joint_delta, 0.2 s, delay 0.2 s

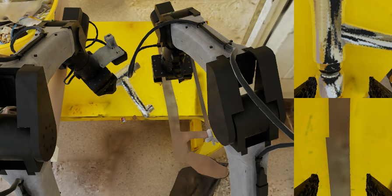R joints 18 125 100 -59 1 12, 421 -55 42, 9 1 -100, 10 -100 0, 55. L joints -2 114 84 -52 18 46, 400 125 61, 12 -31 -94, -77 -62 11, 59. Camera -9 8 709, 49 0 -87, -1 -100 -1

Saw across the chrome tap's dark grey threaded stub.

R508392517370499517499 L513410519448535510501
